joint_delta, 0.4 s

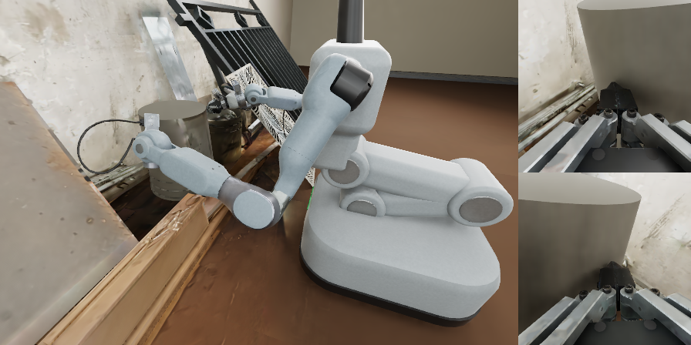R joints -44 48 9 100 28 -21 -17, 642 -156 471, 82 52 -26, 57 -79 23, 0. L joints 37 -58 -18 -86 -15 20 45, 669 138 472, 67 -68 -28, -74 -65 -19, 0. Camera 0 819 860, 26 -80 -55, -95 -31 0

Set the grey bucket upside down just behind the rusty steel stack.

R582562451432479502481500 L434475526582508469523500
